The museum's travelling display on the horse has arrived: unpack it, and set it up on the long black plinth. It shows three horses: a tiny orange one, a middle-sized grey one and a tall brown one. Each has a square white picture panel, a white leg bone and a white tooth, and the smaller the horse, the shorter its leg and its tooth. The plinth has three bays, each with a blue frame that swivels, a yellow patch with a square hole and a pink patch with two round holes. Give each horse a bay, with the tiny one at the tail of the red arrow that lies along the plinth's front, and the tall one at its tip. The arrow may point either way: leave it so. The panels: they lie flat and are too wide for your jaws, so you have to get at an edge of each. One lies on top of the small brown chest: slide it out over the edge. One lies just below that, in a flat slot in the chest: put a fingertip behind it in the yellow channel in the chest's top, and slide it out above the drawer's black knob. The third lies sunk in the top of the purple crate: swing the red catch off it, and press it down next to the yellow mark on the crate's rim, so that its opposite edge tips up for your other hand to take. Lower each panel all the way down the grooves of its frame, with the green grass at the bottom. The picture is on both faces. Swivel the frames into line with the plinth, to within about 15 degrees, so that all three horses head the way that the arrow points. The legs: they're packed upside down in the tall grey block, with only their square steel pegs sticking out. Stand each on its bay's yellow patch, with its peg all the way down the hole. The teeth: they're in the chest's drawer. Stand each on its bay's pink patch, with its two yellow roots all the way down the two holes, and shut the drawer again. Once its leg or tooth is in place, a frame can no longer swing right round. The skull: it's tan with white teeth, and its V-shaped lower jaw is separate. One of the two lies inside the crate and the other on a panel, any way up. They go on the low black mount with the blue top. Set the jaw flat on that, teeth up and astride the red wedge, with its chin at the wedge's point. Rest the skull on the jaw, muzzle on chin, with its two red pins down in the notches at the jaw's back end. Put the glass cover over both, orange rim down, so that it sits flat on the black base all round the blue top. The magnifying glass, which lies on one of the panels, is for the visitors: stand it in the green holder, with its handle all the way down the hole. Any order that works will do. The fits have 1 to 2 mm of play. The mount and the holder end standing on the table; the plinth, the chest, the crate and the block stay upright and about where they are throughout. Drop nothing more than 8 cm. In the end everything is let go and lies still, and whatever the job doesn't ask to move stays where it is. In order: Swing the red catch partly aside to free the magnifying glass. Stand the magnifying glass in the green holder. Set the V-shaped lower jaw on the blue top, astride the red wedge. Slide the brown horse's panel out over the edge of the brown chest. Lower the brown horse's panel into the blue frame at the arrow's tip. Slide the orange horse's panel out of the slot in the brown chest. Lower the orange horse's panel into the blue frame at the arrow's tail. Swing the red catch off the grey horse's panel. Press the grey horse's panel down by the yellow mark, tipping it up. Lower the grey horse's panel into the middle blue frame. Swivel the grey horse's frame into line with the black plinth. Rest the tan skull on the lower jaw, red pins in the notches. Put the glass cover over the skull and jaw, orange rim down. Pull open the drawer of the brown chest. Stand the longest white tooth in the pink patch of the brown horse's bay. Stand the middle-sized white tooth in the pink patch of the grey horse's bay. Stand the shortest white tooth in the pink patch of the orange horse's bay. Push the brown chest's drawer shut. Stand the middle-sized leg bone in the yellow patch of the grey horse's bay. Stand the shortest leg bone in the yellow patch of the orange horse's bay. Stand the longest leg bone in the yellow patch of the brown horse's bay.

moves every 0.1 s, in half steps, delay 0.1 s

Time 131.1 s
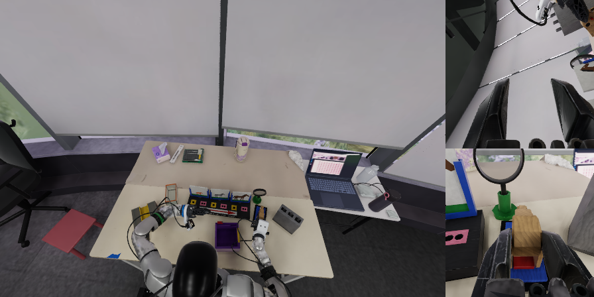C547 R560736344528522593596500471026e558714257 L491708337598482490521585548039e423693308

R500512500
R497514500
R497516500
R499512502
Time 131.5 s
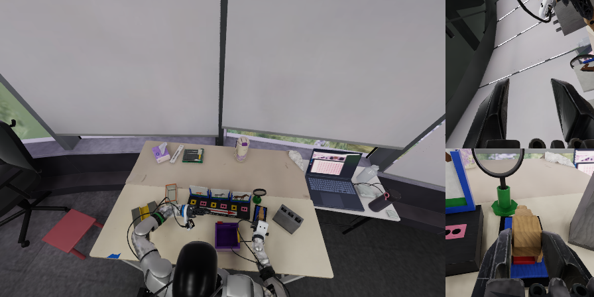C547 R560739344528522593596500471026e557715257 L491708337598482490521585548039e423693308

R499504502
R499502502
hold
hold
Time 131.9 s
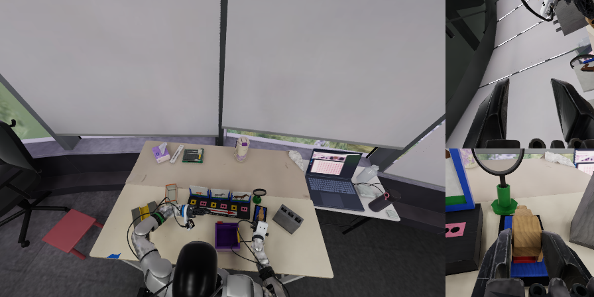C547 R560740344528522594596500471026e556716257 L491708337598482490521585548039e423693308

R500502500498498499530 L487508510502492513500
R498502499498500499530 L473514519503484524500
R493496481498500499524 L455524535505472541500
R488490461500500500506 L445528543507464551500
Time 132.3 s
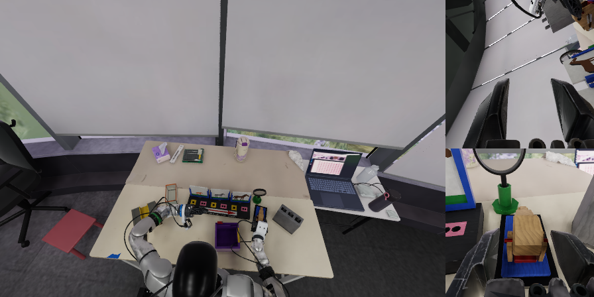C547 R560740344527522594596500472049e556716257 L488709339599489494512586549039e421691307

R483484452 L437532549507458556500
R485474456 L436534548506456558500
R490476475 L434536549506454558500
R495484490 L433536551506452558500
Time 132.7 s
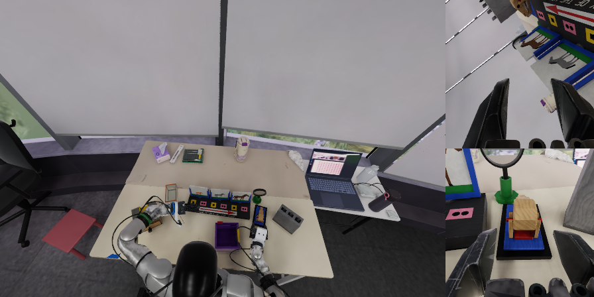C547 R557739335527524593596500472054e557713251 L475716348594527523465579550039e415683301

R500490500 L432534552506452558500
R501496498 L432532552506450558500
R501496498 L427532551505448556495
R501496498 L426532553506446555495
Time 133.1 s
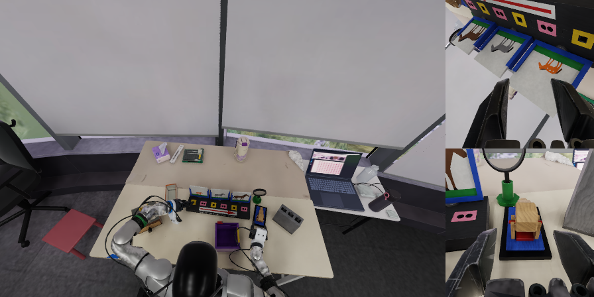C547 R557738335527522594596500472054e557712250 L463723357567556548426557537039e413679298

R501498498 L423530553507444553500
L423528553507444553500
L425526551507444553500
L422526552507442553500
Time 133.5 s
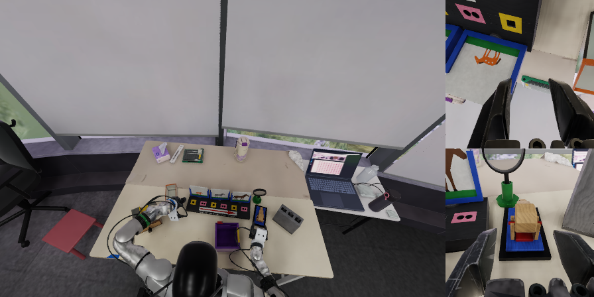C547 R557737335527522594596500472054e557712250 L450729366527571565404527510035e414679300

L430518545508452543500
L439510538507460535500
L459498523506476521500
L478494513505488510500
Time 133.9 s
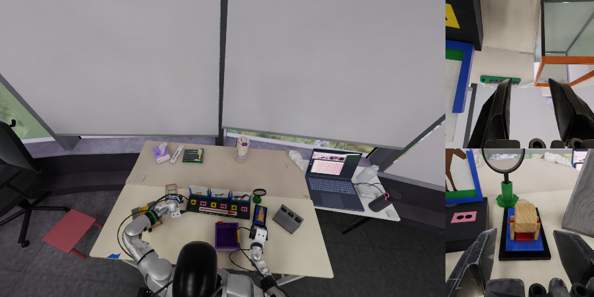C547 R557737335527522594596500472054e557712250 L441734372492572569401503485035e419682306

L488490508505496504500
L492490506
L495492506
L495490506
L495492506
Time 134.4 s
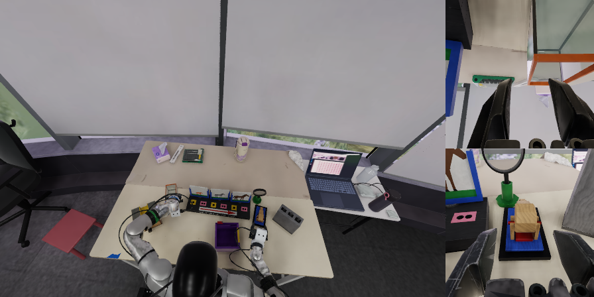C547 R557737335527522594596500472054e557712250 L439734372489571569402501482035e419682306

L497496503
L497498503
hold
hold
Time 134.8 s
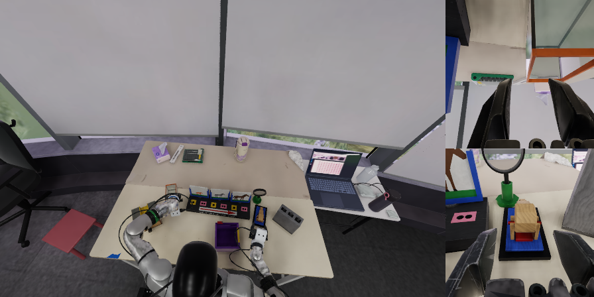C547 R557737335527522594596500472054e557712250 L439733373488570570402501482035e419682307

hold
hold
R486492501501494508500 L498510509
R471486504503488518500 L496522520
R445472509507480535500 L494532529
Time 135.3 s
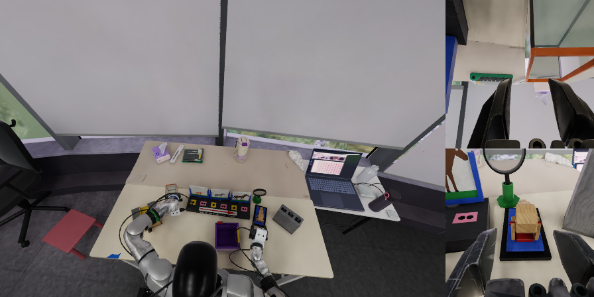C547 R556737335525522594596502473054e558712249 L438734374487570570402501482035e420683307

R427464512509474545500 L490538531
R416456512511470552500 L487538528
R413456513510468553500 L486534525
R413454513511468554510 L486524514
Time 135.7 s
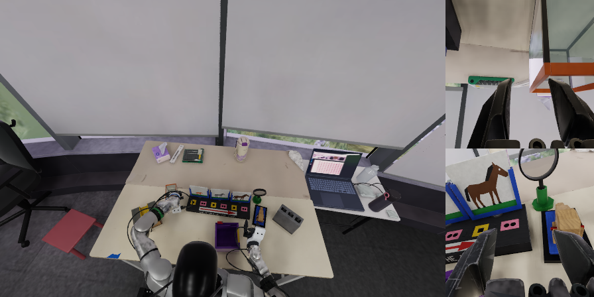C547 R543731337505521598595528489054e558711250 L438739380488570571402501482035e424686310

R412454511511466554510 L489514504
R412454511511466554514 L494510498497500500465
R410456510509466555509 L498508496497500500465
R408460509509464555513 L500486494497500500481
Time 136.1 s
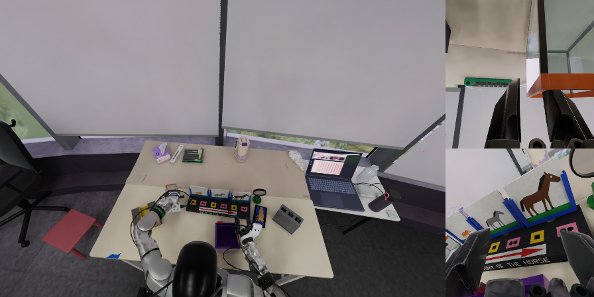C547 R531723339484512598584553508067e557713252 L437740382487569571402501481020e426687311

R407460507509464555509 L501462493
R410460507507464553506 L504432495
R414464505504466551500 L503412503
R429474503503472542500 L514406496499506489498
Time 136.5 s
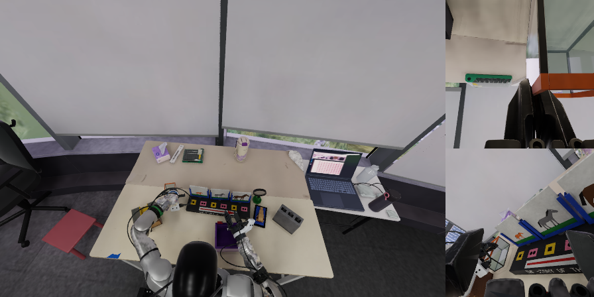C547 R514713341461494592556578529080e554719258 L436733381487570570402499482003e424683310

R443482502502478531500 L526404488498514480498
R466492500501486517500 L542404481496524468498
R480498499501492508500 L558406476495532456498
R488500498499494504500 L564410471495536451498
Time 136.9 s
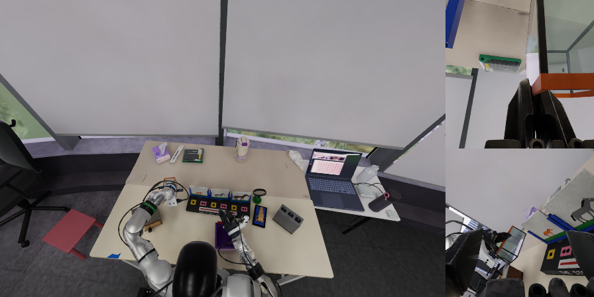C547 R506710342454485587540584536080e551722262 L438719380497572570401507488003e422674308

R488498498 L563410469494536448498
R491498498e490508499 L567414470495536444498
R491498498e490508499 L568416469497536439498
R496498499 L568422466498534435498
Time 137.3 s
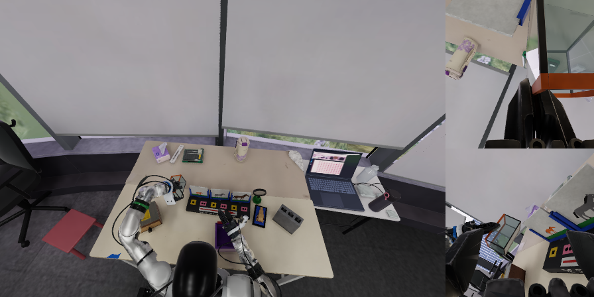C547 R505710342453485587538585536080e550722262 L449704375532571563407535508003e420669305

L568426466497532432498
L574434466498532428498
L572444464498530425498
L576456463501528422498
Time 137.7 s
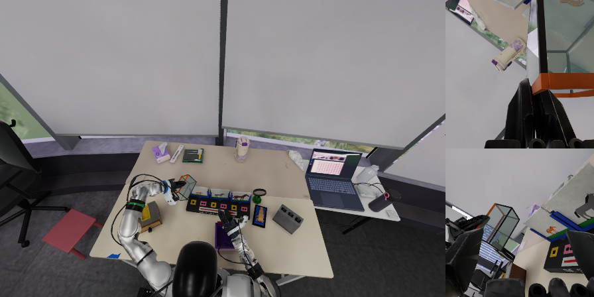C547 R505710342452484586537585536080e549723262 L461694368570551550432570522003e420670304

L578460464505524417498
L575468467509518416498e481560492
L573474467509514416498
L571482469513510417498
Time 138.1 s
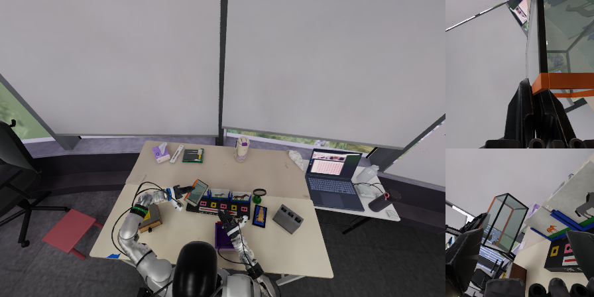C547 R505710342452484586537586536080e549723262 L473696361591517539472592526003e417679304

L568488469516506416498
L559506471514502422498
L550520475514498428498
L536516483514494444498
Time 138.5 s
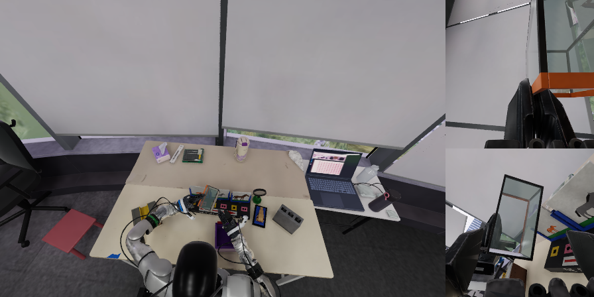C547 R505710342452484586537586536080e549723262 L486700355589473535517594529003e419694305

L520514488512492458498
L505500497509494477498
L500494497506498487498
L496490499504500493498
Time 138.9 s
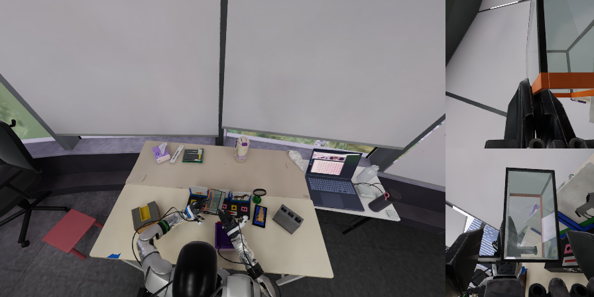C547 R505710342452484586537586536080e549723262 L491704353581453536535587535003e426705305

L500490497501502493498
L501490496500502494498
L502488494501502493498
L501488496500502494498
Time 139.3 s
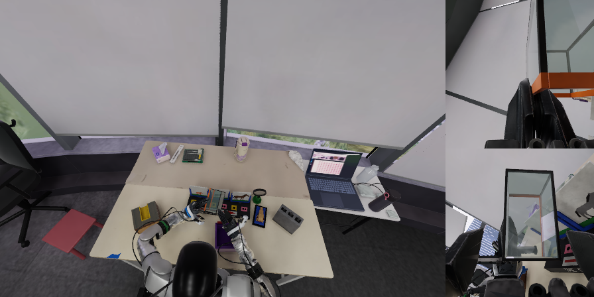C547 R505710342452484586537586536080e549723262 L491704353580452536536586536003e426705305

L499492502
L499494502
hold
hold
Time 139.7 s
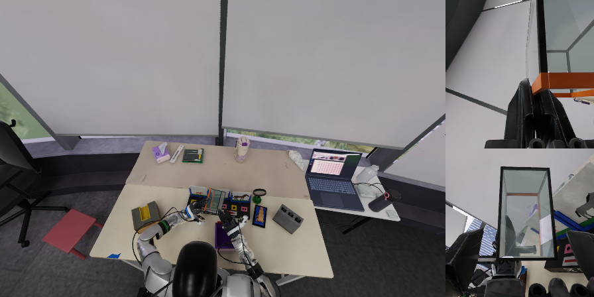C547 R505710342452484586537586536080e549723262 L491703353579450535538586535003e426705305

hold
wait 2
R491496523500502500500
R478490547500504503500
R472496558
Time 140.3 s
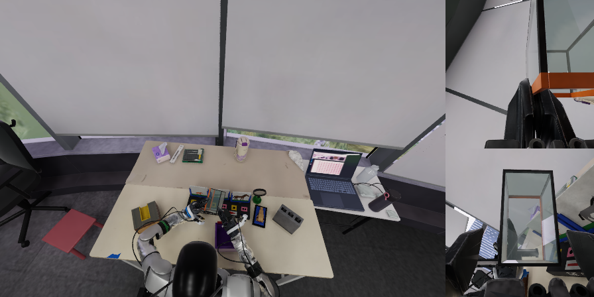C547 R504708344453482586536585538080e548724264 L491703353579450535538586535003e426705305

R473506553
R484510534
R493512515
R497510503
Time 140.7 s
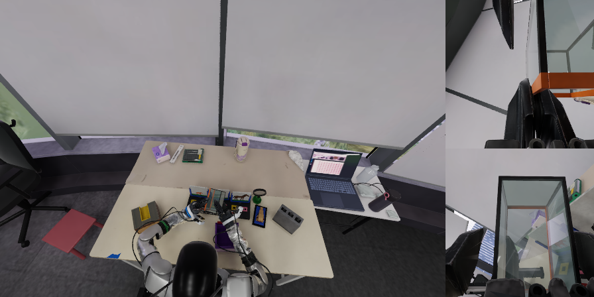C547 R500706352454482587536586536080e544725273 L491703353579450535538586535003e426705305

R497506500
R497504500498500499460
R497502500500500500460
R498502499500500500460
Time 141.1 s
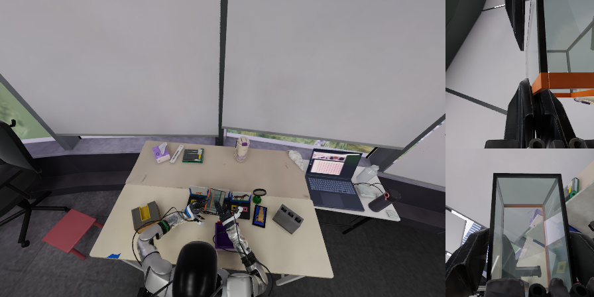C547 R500707352454483587536586536067e544725273 L491703353579450535538586535003e426705305

R498500499501500498460
R498500499501500498460
R498500499500500500460
hold
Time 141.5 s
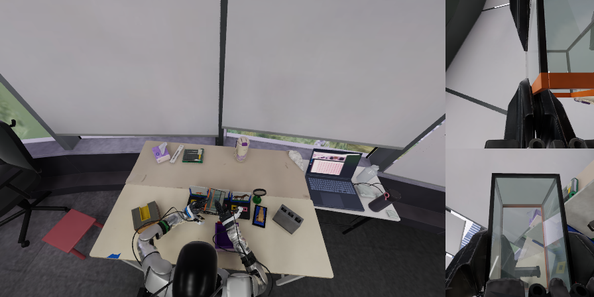C547 R500708353454484587537586535062e544725273 L491703353579450535538586535003e426705305

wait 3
L500502500501500498515
L500502500500500500515
L499502502500498500510
R506490502 L499508502
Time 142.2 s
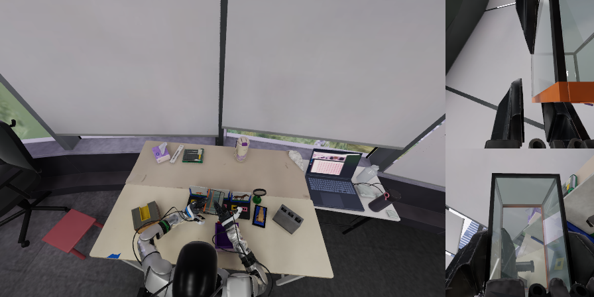C547 R499709352453485587537586534062e544725273 L491702353579449535539585536016e426705306

R506490502 L500508500
R503492503 L498508499
R503494503 L478520489
R502496501 L457530479
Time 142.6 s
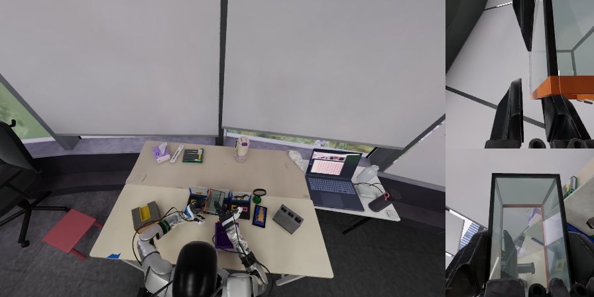C547 R499708352454485587537586535062e544725273 L490702353578449536539585536016e425705305

L445536472500502503500
L448536469
R525494498500500497490 L468524478
R552490494497502495490 L488514490
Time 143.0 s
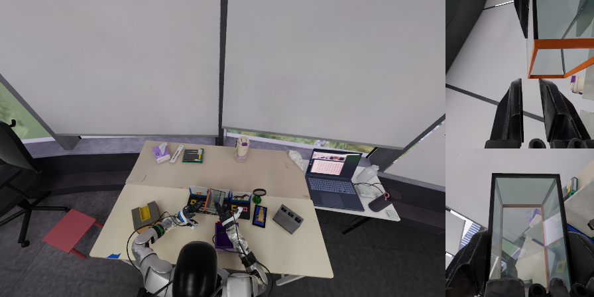C547 R499708352454484587537586535062e544725273 L482707350578450536538585536016e421705301

R591484488493504489490 L498506496
R614480484490504487490 L498506496
R629484481487506481490 L500506497
R629488478484508479490e547446451 L500506497
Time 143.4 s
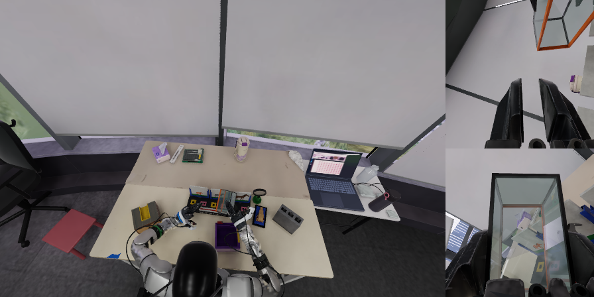C547 R517706350455493589546583530062e555717267 L480708349579450536538585536016e421705301

R626498481481512470490e524468460 L500504497
R626506481477514462490
R622516483472516453490
R617524486468518449490
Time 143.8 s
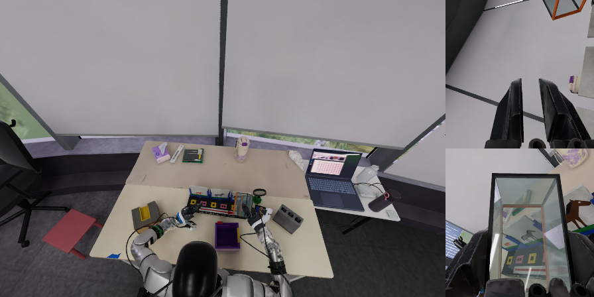C547 R535707347459509591560577520062e561710261 L480709348579450535538585536016e421705301

R602528495466522445490
R595534499462524439490e513460519
R577540508461526435490e507472538
R568544513458526432490
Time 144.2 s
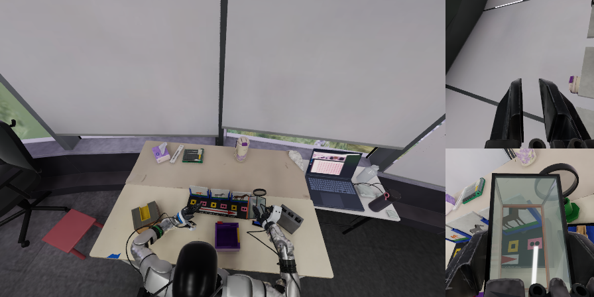C547 R553712346479541589587550497062e565699262 L480709348579450535538585536016e421705301

R552554516453528429490
R541560519450530429490
R532564512460524445490e483512569
R533566502468520460490e481526547
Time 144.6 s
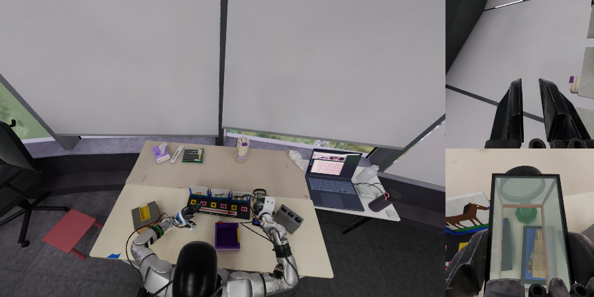C547 R557717352510562578597510479062e565695274 L480709348579450535538585536016e421705301

R533546492480514478490
R531512495492510485490
R525500495498508493490
R521496497500508494490
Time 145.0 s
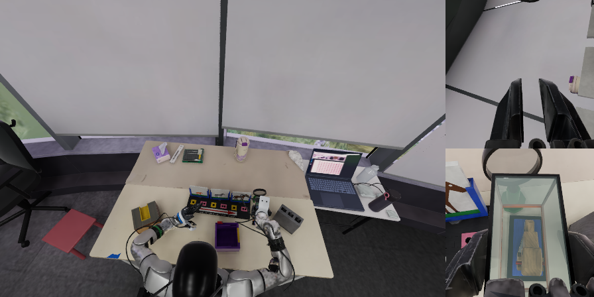C547 R558725352520568570597496475062e563699279 L480709348579450535538585536016e421705301

R520496498500508494490
R520496498500506497490
R514496499
R510496498
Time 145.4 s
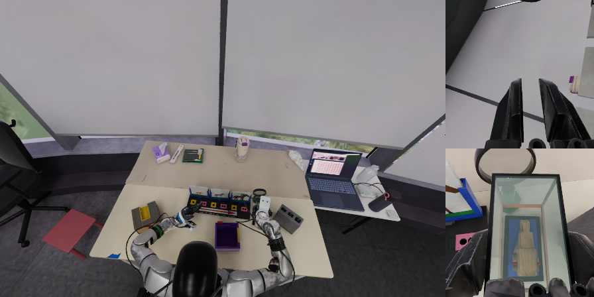C547 R560725351523568570596495473062e563698279 L480709348579450535538585536016e421705301

R506496500
hold
hold
hold
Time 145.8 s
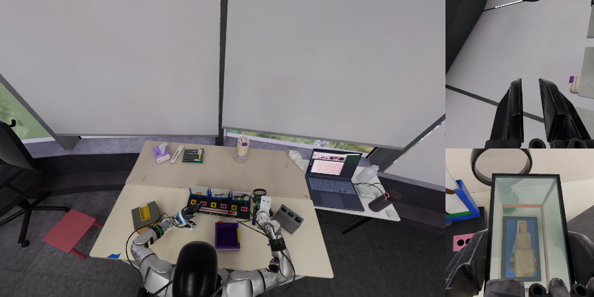C547 R561725351523568570596495473062e563698279 L480709348579450535538585536016e421705301

hold
R500516500
R500532500
R500548503501502498490
R496554505
R496552505
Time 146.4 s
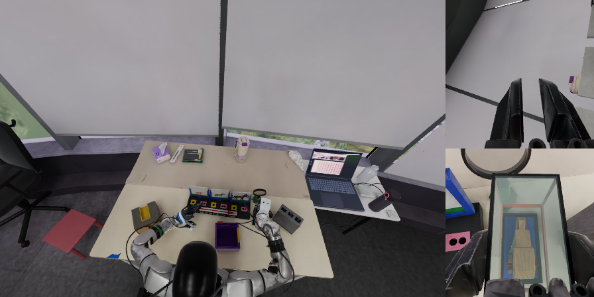C547 R562729351525568569596494472062e562700278 L480709348579450535538585536016e421705301

R499546502
R500530500
R497516500
R496506502
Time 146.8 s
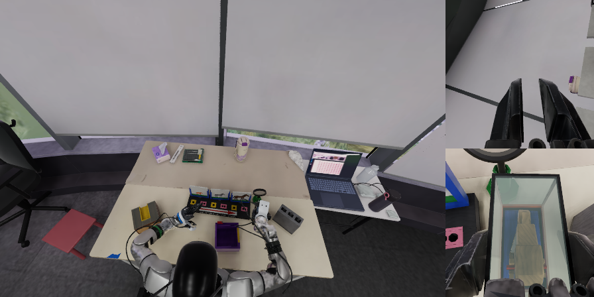C547 R561737351525567569596494471062e561704277 L480709348579450535538585536016e421705301

R497506500
R494504500
R494504500
R494504500
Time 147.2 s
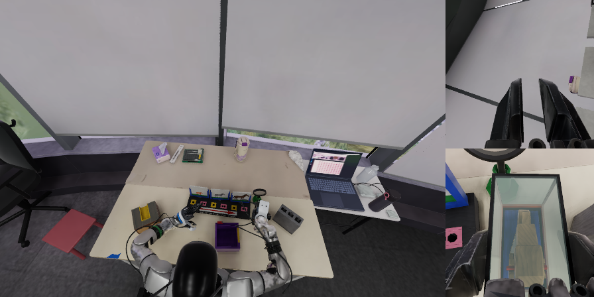C547 R561737352525567570596494471062e561704277 L480709348579450535538585536016e421705301

R497502500
hold
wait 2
R500506500
R498510499
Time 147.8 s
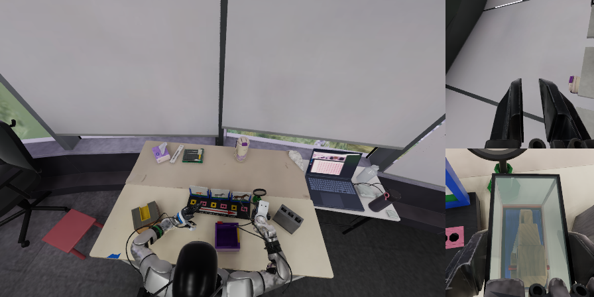C547 R561737352525567570596494472062e561705277 L480709348579450535538585536016e421705301

R503510500
R506506502
R510502503
R512500505
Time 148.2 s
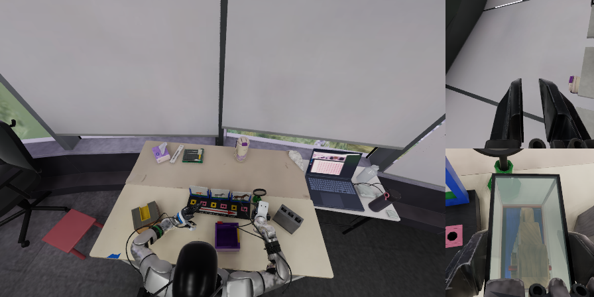C547 R561739352524567570596494472062e561705277 L480709348579450535538585536016e421705301

R509500505
R507502504500500503490
R506504502500500506490
R506504502499500507490
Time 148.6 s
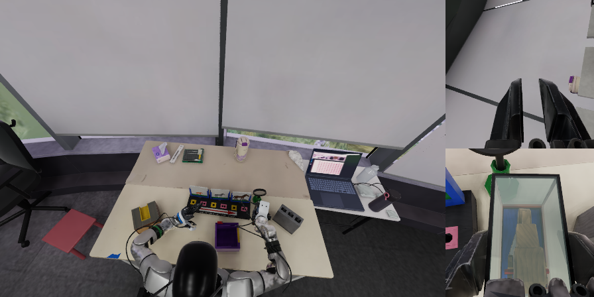C547 R562739352523568570596495472062e561705278 L480709348579450535538585536016e421705301

R504504501498502509490
R504508498498502509490
R504506498499502507490
R501504498
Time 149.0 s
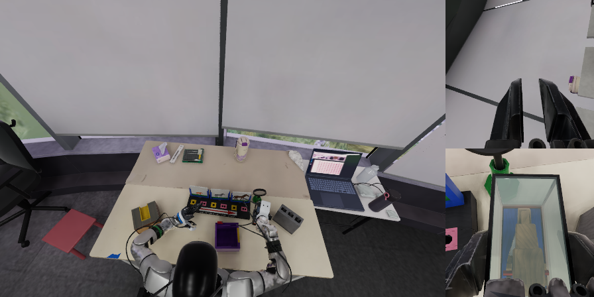C547 R562740353521569569596499472062e561705278 L480709348579450535538585536016e421705301

R501504498
hold
R501504498
R501504498
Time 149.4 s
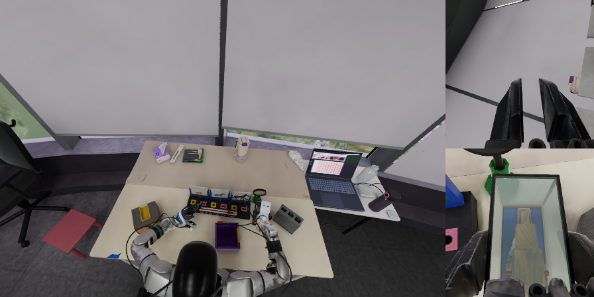C547 R563740353520569569596500472062e561705278 L480709348579450535538585536016e421705301

hold
hold
hold
hold
R501502498499500502520 L487506497491494489500
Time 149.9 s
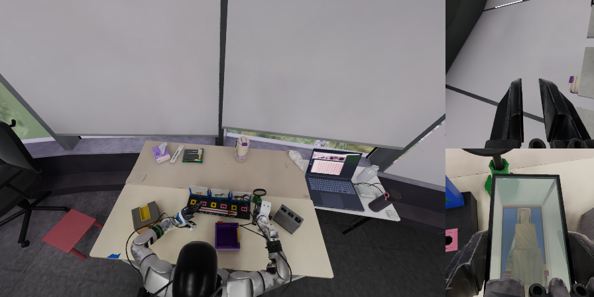C547 R563740353520569569596500472062e561705278 L480709348579450535538585536016e420705300

R500502497499500502520 L472510492484488479500
R496490486497500500516 L451512487474478462500
R491476477 L439512482469470453500
R484462466 L432512481462466449500
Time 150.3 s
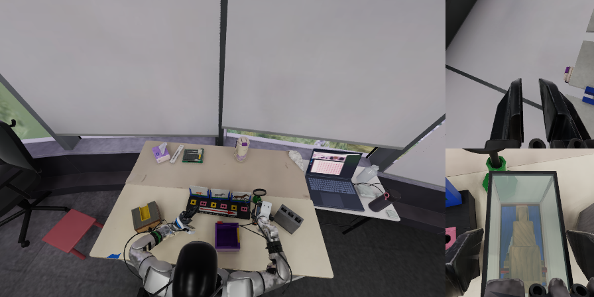C547 R563740352521570569596501471080e561705277 L476712346571447545545585529016e419708297

R483452462 L430510480459464447500
R482454466 L430510480456466447500
R483458470 L430512480455466448500
R489474482 L429514479453468450509
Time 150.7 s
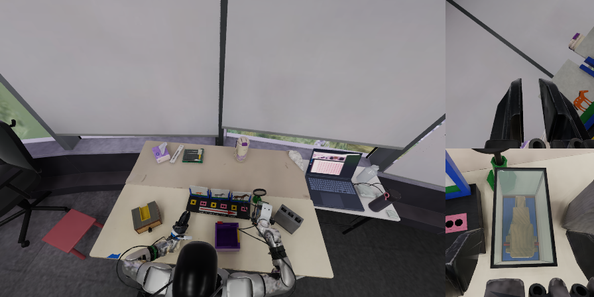C547 R561733345521570568596500471080e563702272 L462716342537446576566573519016e415712284

R494486492e497512495 L431516476452468449509e481498436
R498494499e493518502 L431518473452468449500e484496436
L433518474453468447500
R507496498 L433520474456470447505
